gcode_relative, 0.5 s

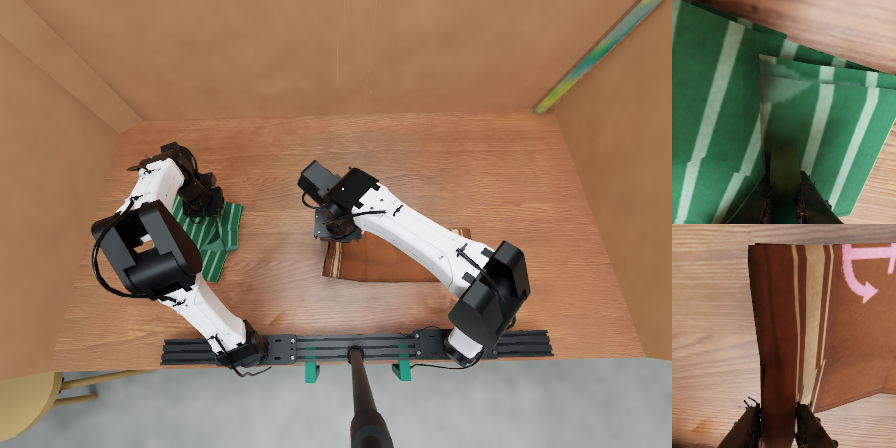R 262 46 144, 0 17 -99, -5 -98 -17, 12. L 370 390 54, -4 -1 -100, 19 -98 0, 11. Camera 67 35 782, 34 0 -94, -3 -100 -2

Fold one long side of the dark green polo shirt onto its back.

T1 G91 G1 X-2.8 Y-118.5 Z48.2 A8.7 B0.0 C-0.2 S0.0
T2 G91 G1 X0.0 Y0.3 Z-0.3 A0.0 B0.2 C0.3 S0.0
